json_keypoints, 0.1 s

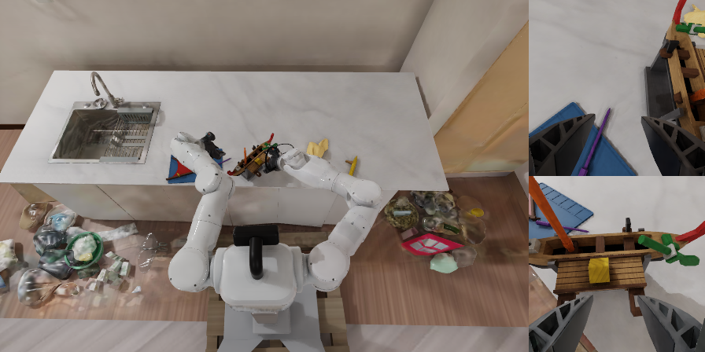R 561 -38 141, 49 44 -76, 66 -75 -1, 44. L 625 193 150, 41 -47 -78, -69 -72 7, 45. Camera -182 -29 1351, 48 1 -88, -2 -100 -2
{"right": {"points": [503.0, -90.3, 232.1, 540.4, -14.1, 141.5, 582.5, -61.7, 141.1]}, "left": {"points": [575.7, 250.4, 243.0, 602.7, 169.9, 152.1, 647.7, 217.0, 147.3]}}

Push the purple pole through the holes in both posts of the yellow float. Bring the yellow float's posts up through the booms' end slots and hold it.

{"right": {"points": [499.1, -114.5, 230.4, 538.6, -41.1, 138.2, 578.3, -92.7, 137.1]}, "left": {"points": [571.0, 263.2, 241.8, 602.4, 188.8, 147.3, 642.5, 238.9, 143.1]}}
